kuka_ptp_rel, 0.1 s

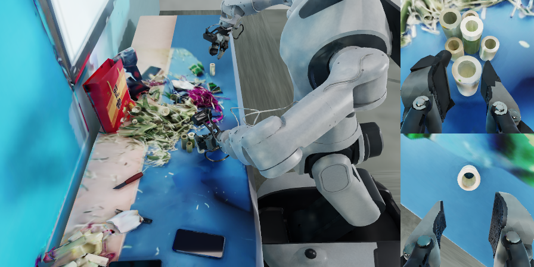R joints -148 -10 136 -74 -37 -56 22, 301 -600 103, 32 27 -91, 64 -77 0, 42. L joints 6 -55 38 -107 6 28 15, 384 5 87, 54 -65 -54, -76 -64 0, 25. Camera 388 916 942, 0 -74 -67, -100 1 -1

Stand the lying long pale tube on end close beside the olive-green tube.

R: PTP_REL {A1 -0.06, A2 0.02, A3 0.08, A4 -0.01, A5 0.03, A6 0.02, A7 -0.02}
R: GRIP(43.0)
L: PTP_REL {A1 0.84, A2 -0.38, A3 -0.23, A4 0.63, A5 0.44, A6 0.23, A7 1.31}
L: GRIP(15.3)
